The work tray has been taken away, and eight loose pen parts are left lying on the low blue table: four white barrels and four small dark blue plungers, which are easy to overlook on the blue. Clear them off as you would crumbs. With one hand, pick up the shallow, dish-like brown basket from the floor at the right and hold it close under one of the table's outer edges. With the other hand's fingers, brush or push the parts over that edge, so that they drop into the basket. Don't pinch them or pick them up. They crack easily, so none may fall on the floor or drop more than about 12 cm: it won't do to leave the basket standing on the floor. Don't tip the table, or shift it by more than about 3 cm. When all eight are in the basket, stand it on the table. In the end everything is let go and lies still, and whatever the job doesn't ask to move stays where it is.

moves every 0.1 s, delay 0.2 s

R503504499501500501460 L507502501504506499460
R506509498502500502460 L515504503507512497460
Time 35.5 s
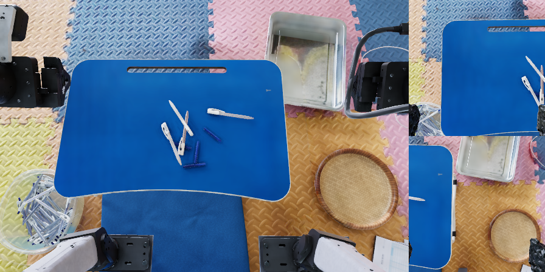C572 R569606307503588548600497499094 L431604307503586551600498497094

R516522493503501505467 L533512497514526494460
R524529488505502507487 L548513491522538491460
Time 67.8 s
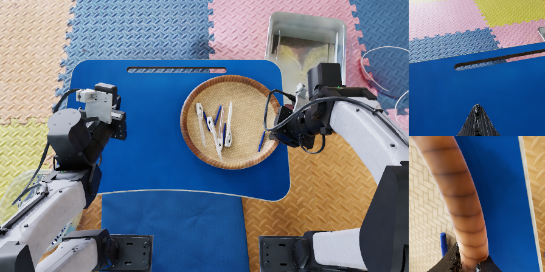C572 R541677307464593506588536470011 L446659325521543588597501477000

R501505511506500499490
R502504510506500499514
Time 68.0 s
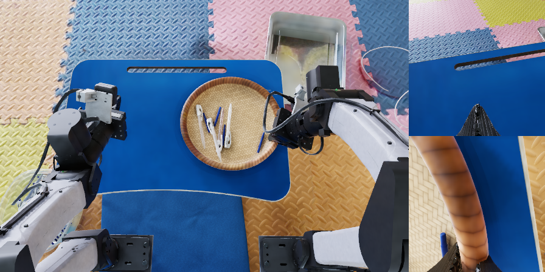C572 R541678307464593507588536470011 L446659325521543588597501477000

R502504509505500499500
R502503509505500499511
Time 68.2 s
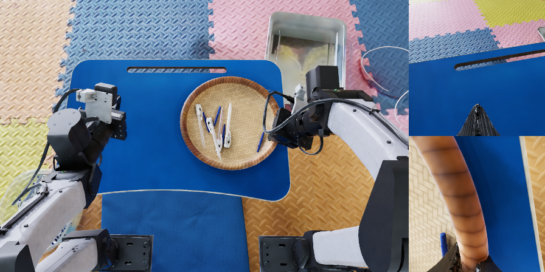C572 R540678307464593507588537470011 L446659325520543588597501477000

R503503510505500498500
R503503508505500498500
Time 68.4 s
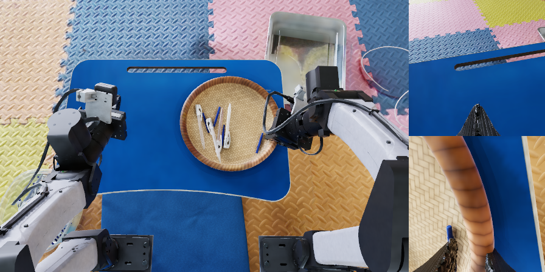C572 R540678307463593507588537470023 L446659325520543588597501477000

R503502506504500498500
R503501504502500498500
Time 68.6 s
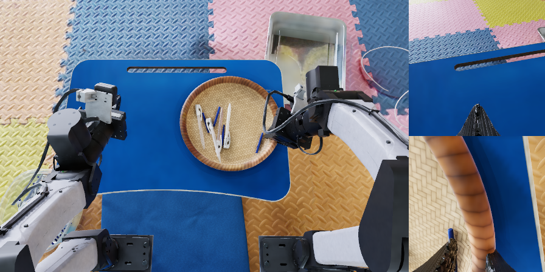C572 R540678308463592509588538471023 L446659325520543588597501477000

R503500503
R503500501
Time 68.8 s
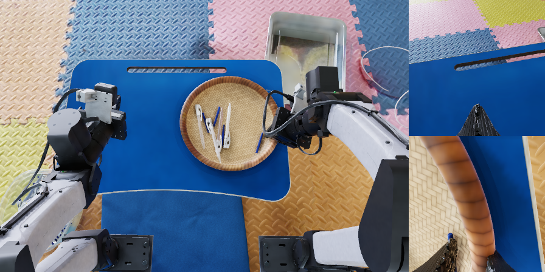C572 R540679309463592511588539471023 L446659325520543588597501477000

R503500501
R502500500
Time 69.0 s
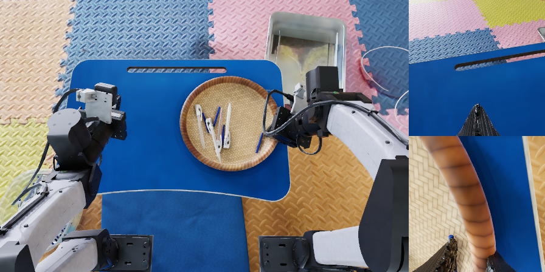C572 R540679309463592511588539472023 L446659325520543588597501477000

R502500501
hold
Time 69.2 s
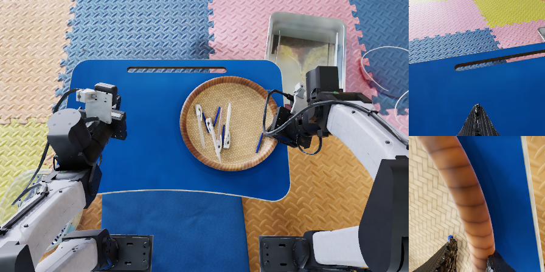C572 R540679309463592511588538472023 L446659325520543588597501477000

hold
hold
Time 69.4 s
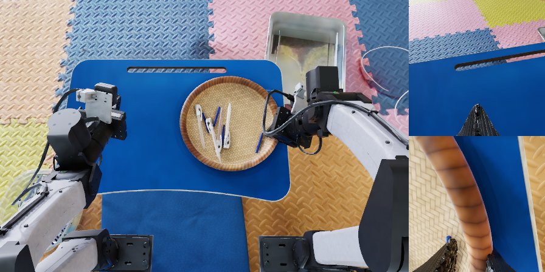C572 R541679309464593511588538472023 L446659325520543588597501477000

hold
R502493494498499500519
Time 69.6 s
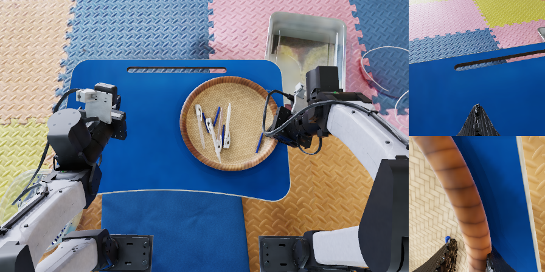C572 R541679309464593511588537472023 L446659325520543588597501477000

R504487488496498500519
R510472483495497500511
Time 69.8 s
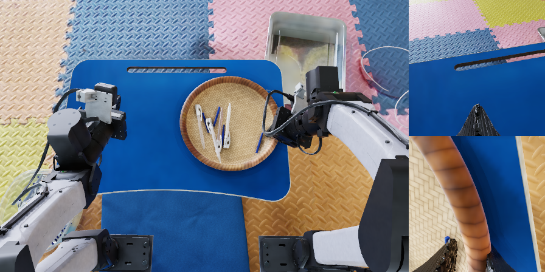C572 R541679309465593511588537471027 L446659325520543588597501477000

R515459477494496501500
R523449479497496501500
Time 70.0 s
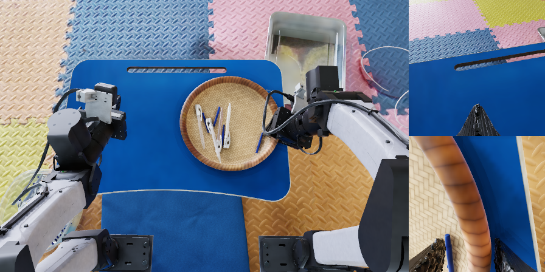C572 R541678308464593509589537471041 L446659325520543588597501477000

R528445480498496502500
R525456489501498501500
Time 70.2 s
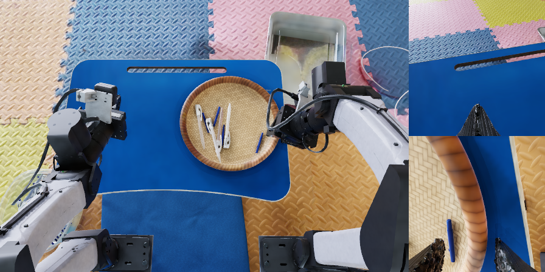C572 R544673307465593507589536472042 L446659325520543588597501477000

R520466498503500500500
R509479496
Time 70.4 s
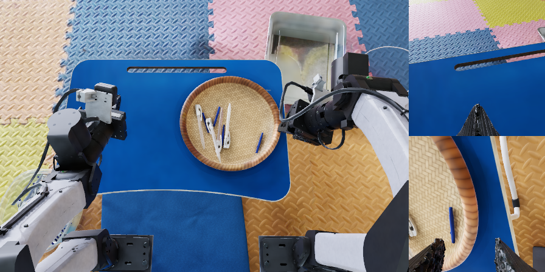C572 R549665308465593509589536472042 L446659325520543588597501477000

R503485495
R501489493
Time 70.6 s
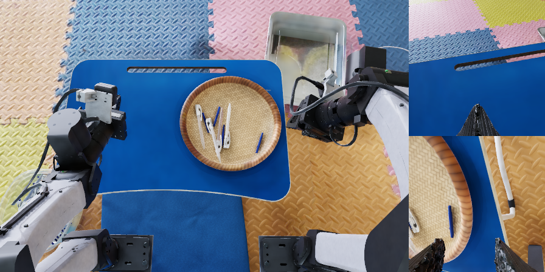C572 R552662309465593510589536471042 L446659325520543588597501477000

R501489493
R501489494
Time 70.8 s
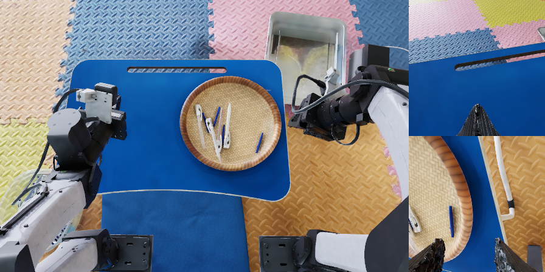C572 R552661309465593510589536472042 L446659325520543588597501477000

R501489494
R501490496
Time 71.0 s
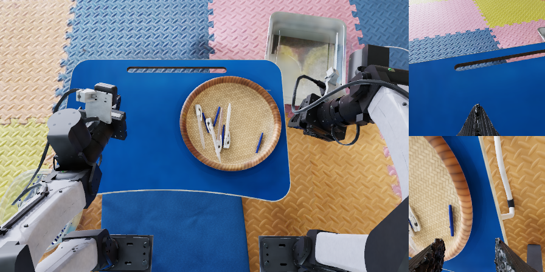C572 R552661308465593510589536472042 L446659325520543588597501477000

R500493498
R500497499
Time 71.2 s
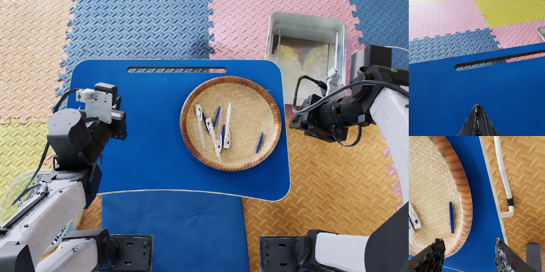C572 R553660308465593511589536472042 L446659325520543588597501477000

hold
hold
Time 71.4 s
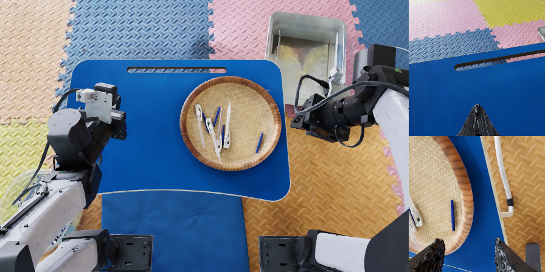C572 R553659307465593511589536473042 L446659325520543588597501477000

hold
hold
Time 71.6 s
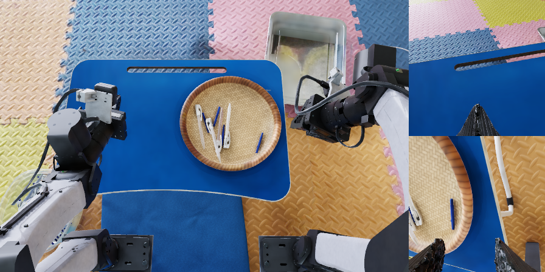C572 R553659307465593511589536473042 L446659325520543588597501477000

hold
hold
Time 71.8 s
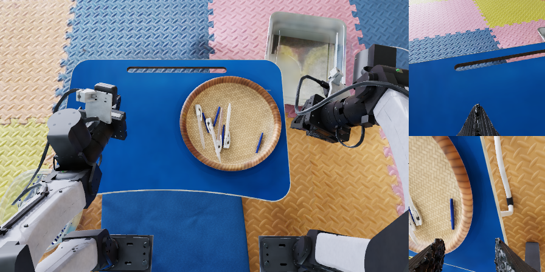C572 R553659307465593511589536473042 L446659325520543588597501477000

hold
hold
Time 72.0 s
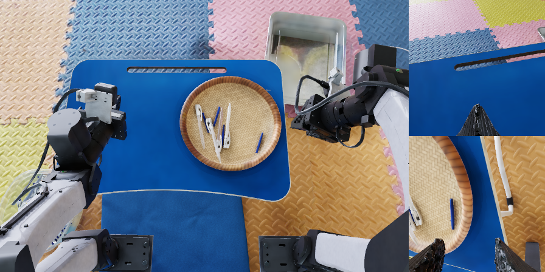C572 R553659307465593511589536473042 L446659325520543588597501477000

hold
hold
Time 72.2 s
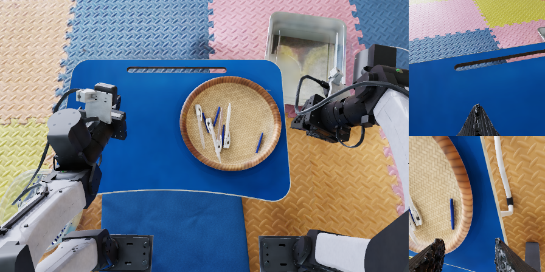C572 R553659307465593511589536473042 L446659325520543588597501477000

hold
hold
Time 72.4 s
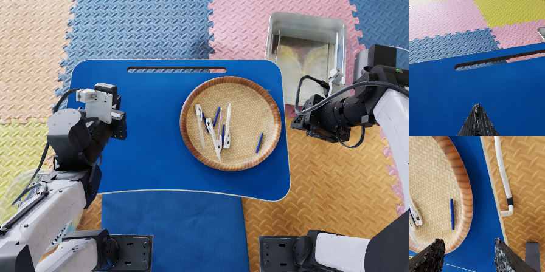C572 R553659307465593511589536473042 L446659325520543588597501477000

hold
hold
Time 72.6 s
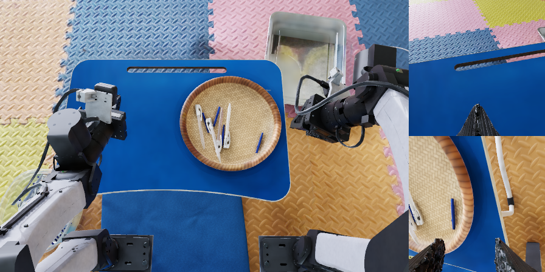C572 R553659307465593511589537473042 L446659325520543588597501477000

done
